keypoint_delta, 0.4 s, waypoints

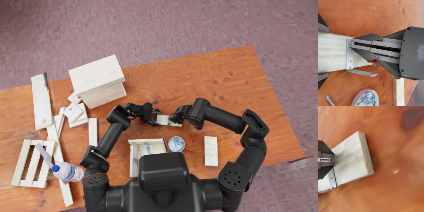R 51 1191 452, -43 88 22, -45 0 -89, 6. L -22 1207 449, 82 57 -9, -12 1 -99, 64. Camera 1226, -2 91 41, 100 2 0

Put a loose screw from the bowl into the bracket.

R500501500507499513493499487 L500500500505500539496500459
